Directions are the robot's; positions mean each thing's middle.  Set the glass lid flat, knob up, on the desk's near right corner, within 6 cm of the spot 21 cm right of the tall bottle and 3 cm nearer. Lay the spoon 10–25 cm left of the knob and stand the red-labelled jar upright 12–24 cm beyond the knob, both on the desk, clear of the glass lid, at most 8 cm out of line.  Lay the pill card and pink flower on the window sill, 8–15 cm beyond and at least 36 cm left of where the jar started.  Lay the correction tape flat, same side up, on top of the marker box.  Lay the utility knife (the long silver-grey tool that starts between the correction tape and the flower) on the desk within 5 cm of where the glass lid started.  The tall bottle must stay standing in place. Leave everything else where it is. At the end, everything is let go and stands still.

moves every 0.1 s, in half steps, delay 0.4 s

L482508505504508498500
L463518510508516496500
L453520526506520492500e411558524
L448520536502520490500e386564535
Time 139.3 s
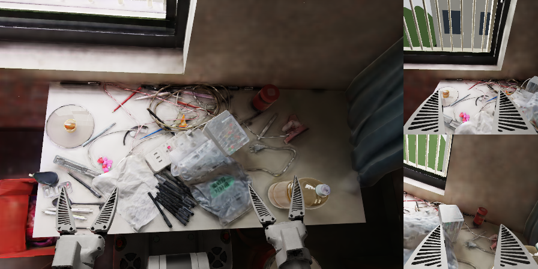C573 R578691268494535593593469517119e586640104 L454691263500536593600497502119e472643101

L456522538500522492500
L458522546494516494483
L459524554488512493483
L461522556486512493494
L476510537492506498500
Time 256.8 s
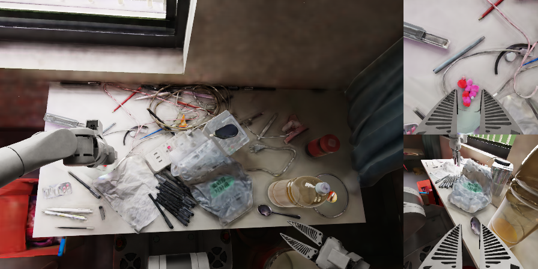C573 R603731233437562548551486585039e635627130 L450751291499600508600500510060e421599243

L496494500502536500500
L494494502502536500500
L496494502502538498500
L496496504502538498500e490498492
L496496504502536500500e490500492
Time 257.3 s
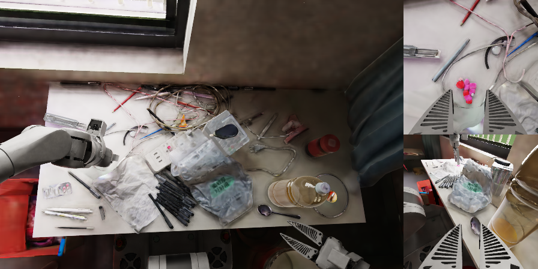C573 R603731233437562548551486585039e635627130 L450748292502599510598500481072e419596240

L494500496502534500500
L496500496502536498500
L496496500502536498500
L502494506502536498500
L504494506502538498500
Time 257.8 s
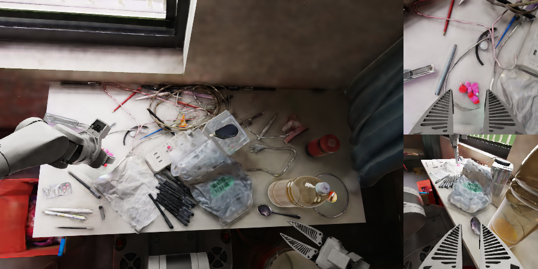C573 R603731233437562548551486585039e635627130 L449747293506599511586500448072e418595239

L506494504502538496500
L508492502502536496500
L508494500502536496500
L510494500502538496500e494500496
L508496502502530496500e494504496
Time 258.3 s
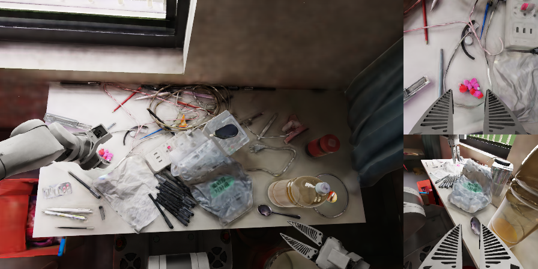C573 R603731233437562548551486585039e635627130 L448747293510599509566500425072e418594239

L506500500500520496500
L504502500500510498500
L504500502
hold
hold
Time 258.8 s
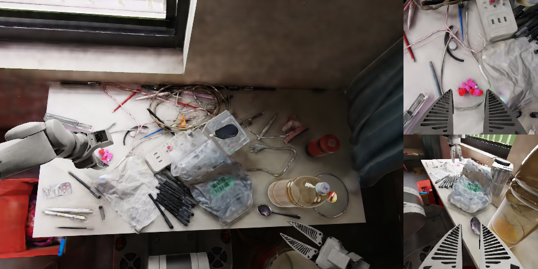C573 R603731233437562548551486585039e635627130 L449747292515599506537500407072e417593239

L500516498500504500500
L498530498500508500500
L498534496
L502528496
L502520498
L504512502
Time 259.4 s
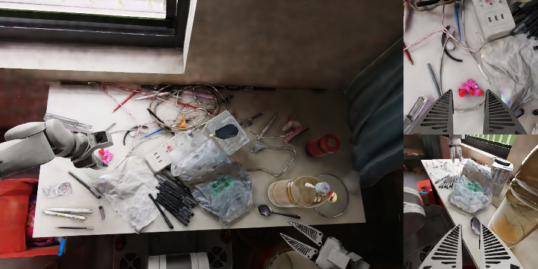C573 R603731233437562548551486585039e635627130 L449748292516599505533500405072e418594239

L504506502502500498493
L504502502502500498493
L502500500500500500486
L502502500500500500486
L502502500500500500486
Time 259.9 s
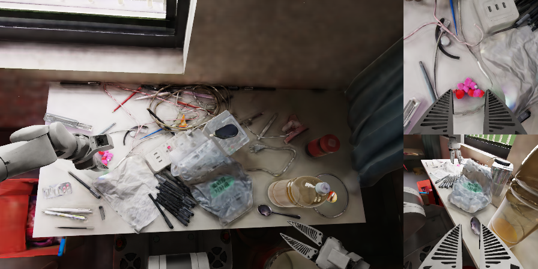C573 R603731233437562548551486585039e635627130 L448754292516599505531500405070e419598241

L500500500500500500493
L500494500500500500493
L500486500500500500493
L500480500
L500478500
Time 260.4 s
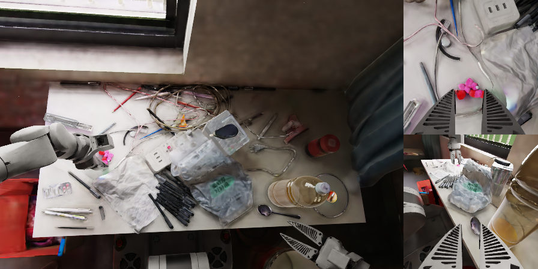C573 R603731233437562548551486585039e635627130 L449754292516599505531500405062e419598241

L500476500
L498472500
L498482500
L500492502e490500492
hold
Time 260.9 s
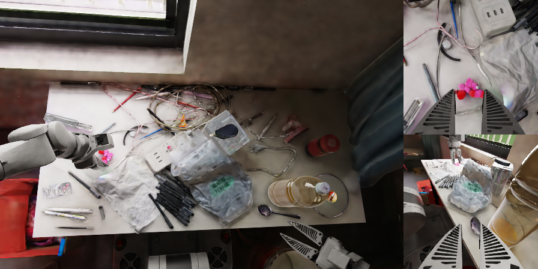C573 R603731233437562548551486585039e635627130 L449751292516599505531500405062e419596240

L498502494
L498502496
hold
hold
hold
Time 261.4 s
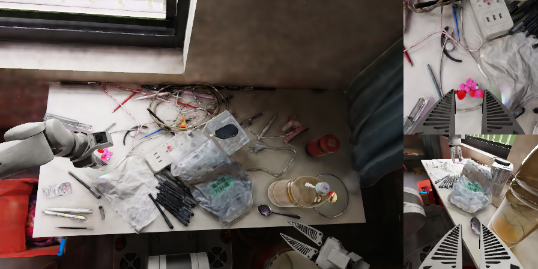C573 R603731233437562548551486585039e635627130 L449747293516599506531500405062e417594238

hold
L500486506502492498490
L501472512504486496490
L504462538506480492490
L503460560508476492490
L499466564508476494490
L501474562506478494490
L501480566506480494490
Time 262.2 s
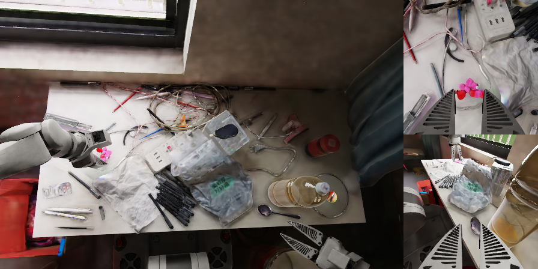C573 R603731233437562548551486585039e635627130 L449744294517598508537501407062e415593237

L503484568506480494490e504518508
L502492540504486498490e500516504
L497502532502484496490
L506492554506478492490
L507488562508478494490
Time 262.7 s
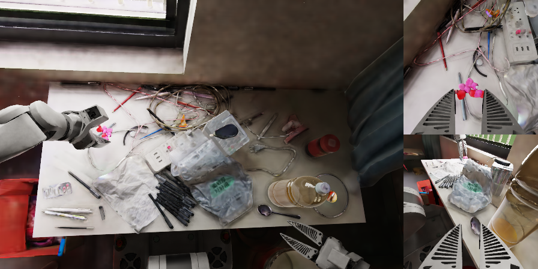C573 R603731233437562548551486585039e635627130 L450736312521596519554505416062e416593237

L509490558508478494490
L511486565508474492490
L508490548506480492490
L508488546506480494490e502518504
L513480561508474492490
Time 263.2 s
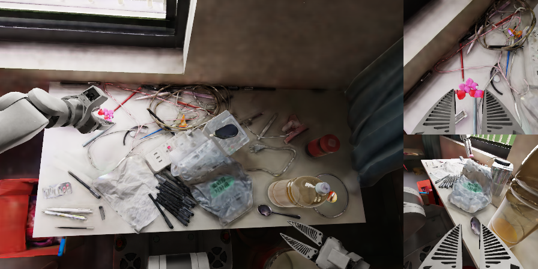C573 R603731233437562548551486585039e635627130 L451733325521594528568506427062e417596239

L506492540504478492490
L508488542504482494490
L511476559508480492490
L513474561508478492490
L513478563506478492490
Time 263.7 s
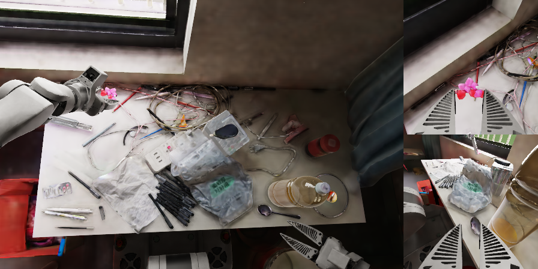C573 R603731233437562548551486585039e635627130 L453728341520590540582506443061e419599241

L513478567506480492490
L513478567506480494490e531522519
L510488539504488496490e516518511
L505516524502484496490
L504510540506478494490
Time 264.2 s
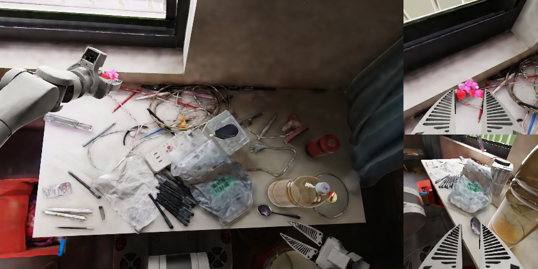C573 R603731233437562548551486585039e635627130 L454722354518586548591504459061e423601244

L512504545508480494490
L509506522504490496490
L508516508502496498490
L506522504502496498490
L506522502
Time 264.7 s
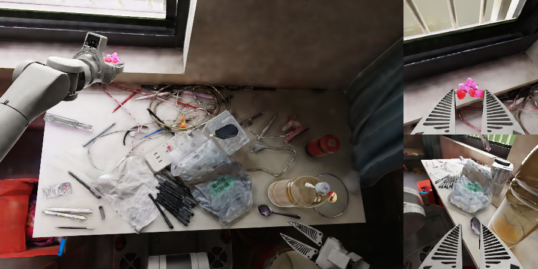C573 R603731233437562548551486585039e635627130 L455720368512582556597502477061e429606248

L506518502500496498490
L506514504
L508510502
L506506502
L506506502
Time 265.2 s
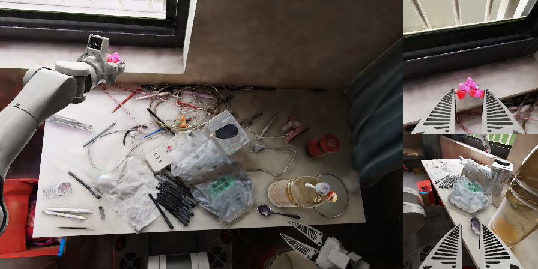C573 R603731233437562548551486585039e635627130 L455724370511581558598501481061e431610249

L506508502
L504510502e498512498
L504508502e496512498
L502512494500500498518
L502506496500500498518
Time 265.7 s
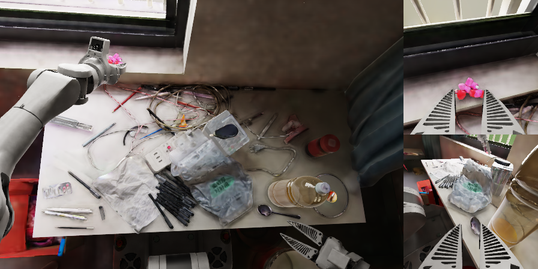C573 R603731233437562548551486585039e635627130 L456727370510581558598501482061e432612249

L500498500500498500512
L502496502
L504498500
L506498500
L506498500
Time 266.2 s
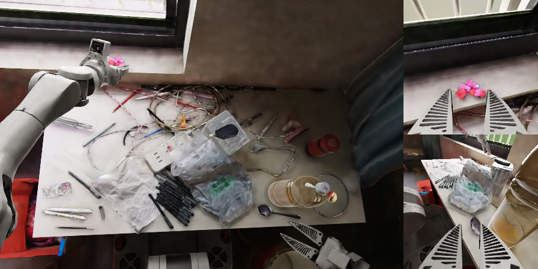C573 R603731233437562548551486585039e635627130 L456728370511580558598500482076e432614249

L506498500
L506498500
L506498500
hold
hold
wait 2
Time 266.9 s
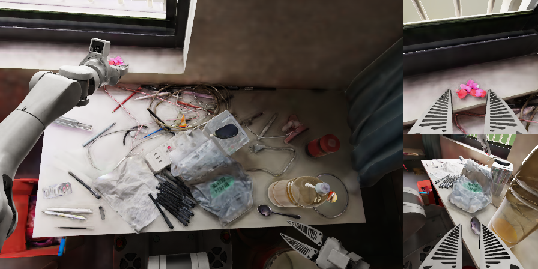C573 R603731233437562548551486585039e635627130 L456728370510580559598500483077e432614249

L500488500
L500478500
L498462500
L496452500
L496468502
L498488502
hold
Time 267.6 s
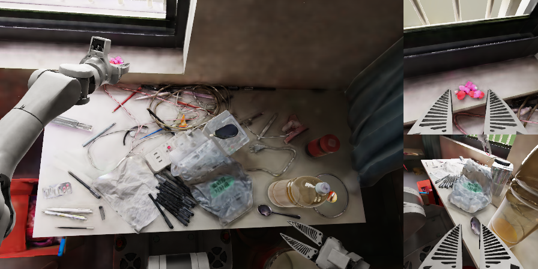C573 R603731233437562548551486585039e635627130 L457725370510581558598500483077e431612249

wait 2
Le484526491
Le475552483
L489532481e477572481
L491544474494500502500e485578481
L499542474494502502500e497580482
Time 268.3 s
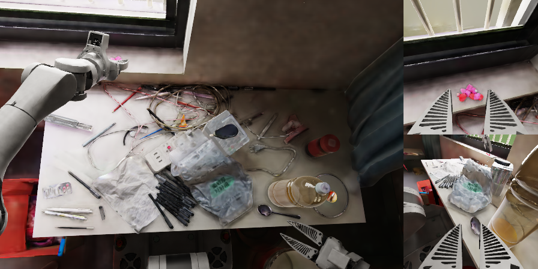C573 R603731233437562548551486585039e635627130 L456720370510580559598500483077e429609248

L507538476494502500500e509580484
L515540477492502500500e519580489
L519538479494504500500e528576491
L523534481494504498500e528562493
L521526485
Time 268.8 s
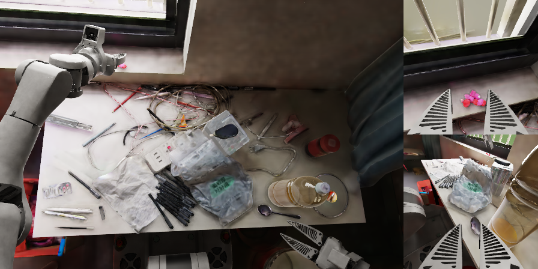C573 R603731233437562548551486585039e635627130 L454715373510579561599501484077e425625243

L519516489
L502508496
L500504498
L500504498
L498504498
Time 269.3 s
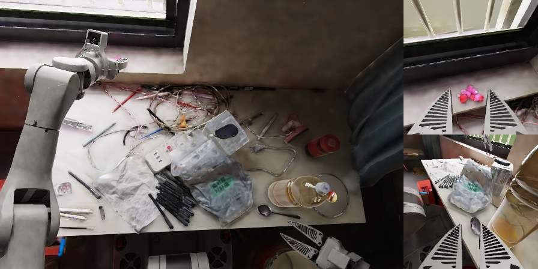C573 R603731233437562548551486585039e635627130 L456719371511580559598500482077e429639242

L498504500
hold
hold
hold
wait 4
L487496473504502498500
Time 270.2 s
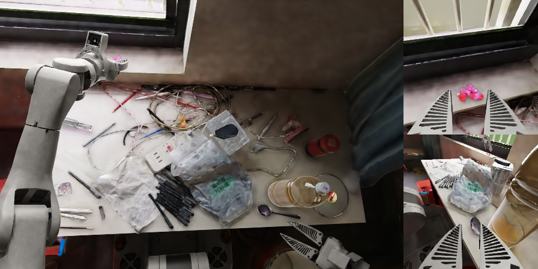C573 R603731233437562548551486585039e635627130 L456720370511580558598499482077e429639241

L476494447510504494500
L474512449
L473522441502502496500
L475506435508504490500
L466512422508504492500e431526401
L477518441504504496500e449508430
L469514444506502496493
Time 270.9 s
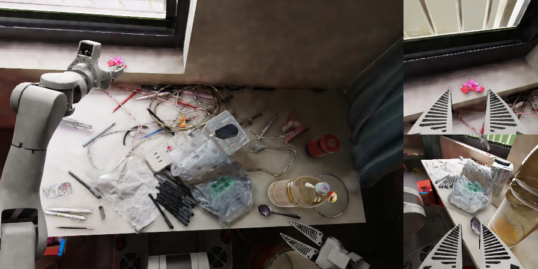C573 R603731233437562548551486585039e635627130 L454718365514577562598498480077e422646233

L479510435510506490493
L478522419508508490491
L483524437504504494494
L487528437504506496487
L489522431506510494490
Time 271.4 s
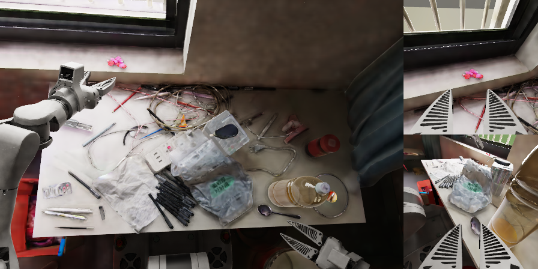C573 R603731233437562548551486585039e635627130 L448716350523569569597492476072e408652212

L484528421504510494500
L487526439502508496500
L489528439500510498493
L483522433502512498493
L480528423500514498494
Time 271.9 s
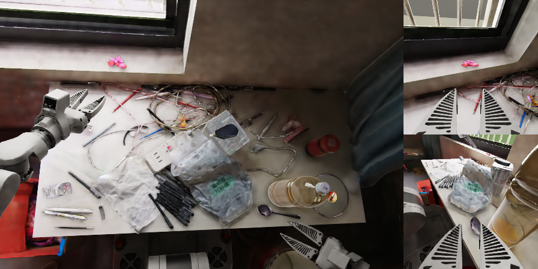C573 R603731233437562548551486585039e635627130 L444719335532562572594488469053e401652192

L487528441498510498500
L481528443498510502489
L477522437500516502490
L473530427498518502500
L478524447496510502500
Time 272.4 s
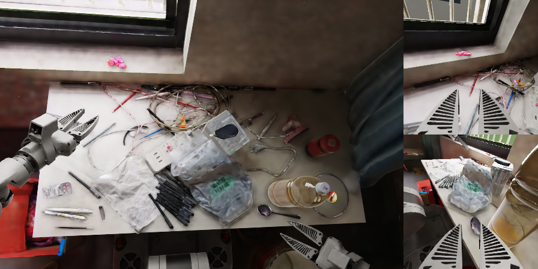C573 R603731233437562548551486585039e635627130 L441723320541558570590485459044e396647178

L478522447496512504500
L475520439496518504500
L469526431496520506500
L478518451498514504500
L476518451496514506500
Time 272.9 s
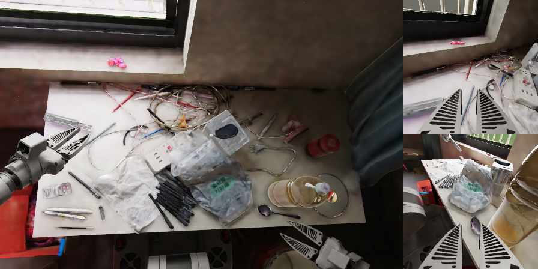C573 R603731233437562548551486585039e635627130 L436727306549559564585486449033e394642172

L471518443496520510500
L465522434494524510500
L478514459496514506500
L476512463498514508500
L471518445495524512500e498494502
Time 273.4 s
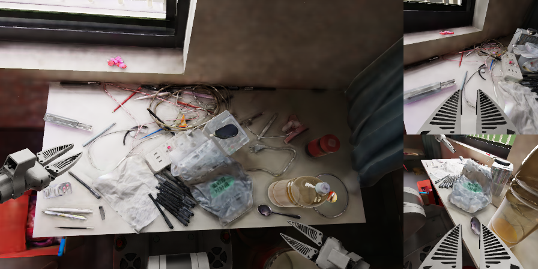C573 R603731233437562548551486585039e635627130 L431732292556563554576488436033e393637170

L468516448495522512500e500496502
L470512459497522512500
L470516453497526516500
L473510469499520512500
L479512473497518512500
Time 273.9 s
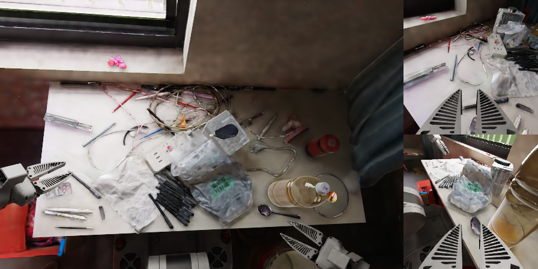C573 R603731233437562548551486585039e635627130 L424736278559570540564490423033e392633171

L479512477499520514500
L483508481499520512500
L487504487500512508500
L488504495502512508500
L490510492502514508500
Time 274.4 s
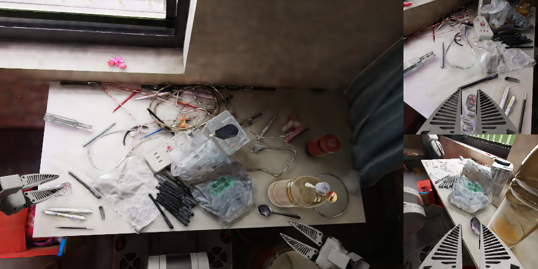C573 R603731233437562548551486585039e635627130 L418741268558577527549494413033e392631174

L492504498502512508500
L494502500502510508500
L496504498500510506500
L496502498500508504500
L496500506502508506500
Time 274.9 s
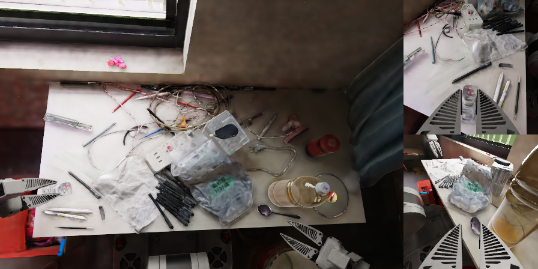C573 R603731233437562548551486585039e635627130 L416744264554582519537497407033e392630177

L496508500502510506500
L500502504502508504500
L500498506
hold
hold
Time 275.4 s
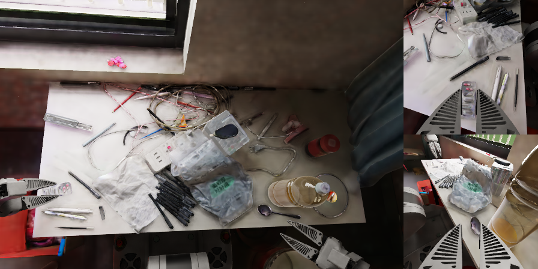C573 R603731233437562548551486585039e635627130 L415746262552584515531498405033e392630179

hold
L500514500
L500530502500504500500
L500528506
L501516516
L500512508
